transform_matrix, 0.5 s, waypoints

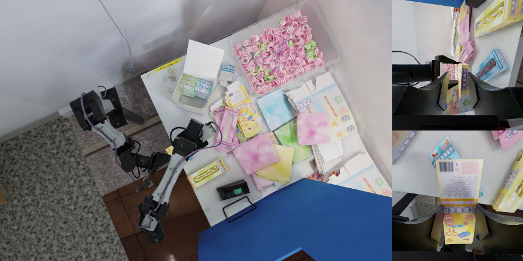R 315 8 126, 22 9 -97, 27 -96 -3, 61. L 211 -37 154, 85 -51 -16, -22 -6 -97, 40. Camera 339 -25 1284, 2 6 -100, 94 -33 0
right matrix: 0.935 0.274 0.224 0.315 0.259 -0.961 0.092 0.008 0.241 -0.028 -0.970 0.126; gripper: 0.061
left matrix: -0.486 -0.217 0.846 0.211 -0.859 -0.060 -0.509 -0.037 0.162 -0.974 -0.157 0.154; gripper: 0.040

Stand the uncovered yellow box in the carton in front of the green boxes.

right matrix: 0.935 0.274 0.224 0.315 0.259 -0.961 0.092 0.008 0.240 -0.028 -0.970 0.126; gripper: 0.050
left matrix: -0.465 -0.219 0.858 0.219 -0.873 -0.046 -0.486 -0.040 0.146 -0.975 -0.169 0.147; gripper: 0.024
